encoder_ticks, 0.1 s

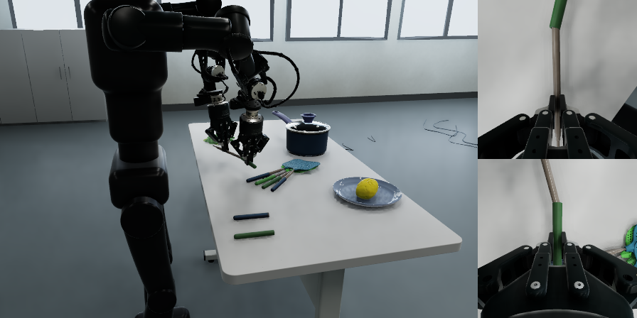R joints 88 1 -30 66 -118 20 30, 341 -18 50, 1 24 -97, 97 24 6, 13. L joints -97 5 41 -99 -125 21 -24, 283 110 56, 14 -10 -99, -88 -47 -8, 9. Camera 69 -1220 509, 18 92 -35, 98 -19 0
3046,2059,1704,2797,704,2275,2388,13,948,2099,2514,923,628,2287,1776,9

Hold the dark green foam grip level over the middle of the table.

3050,2067,1701,2785,691,2255,2404,0,959,2116,2500,947,706,2327,1824,0
